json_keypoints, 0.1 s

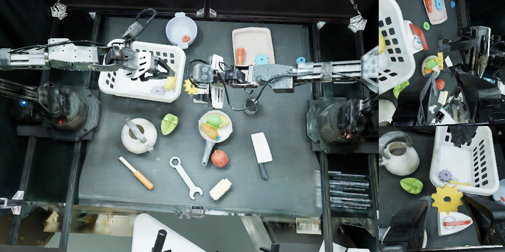R 61 38 178, 11 76 -64, 98 2 19, 51. L 68 109 234, 15 -80 -59, -17 -61 78, 33. Camera -287 27 1003, 26 2 -97, 5 -100 0
{"right": {"points": [47.9, -53.3, 254.5, 25.9, 37.4, 171.1, 95.8, 38.8, 184.6]}, "left": {"points": [50.8, 204.5, 304.8, 63.8, 93.0, 254.9, 72.7, 125.1, 213.6]}}

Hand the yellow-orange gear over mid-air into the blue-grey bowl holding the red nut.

{"right": {"points": [59.4, -57.3, 261.3, 47.0, 37.5, 183.5, 102.4, 36.7, 194.1]}, "left": {"points": [52.2, 202.5, 306.0, 65.8, 90.6, 257.3, 74.7, 121.7, 216.4]}}
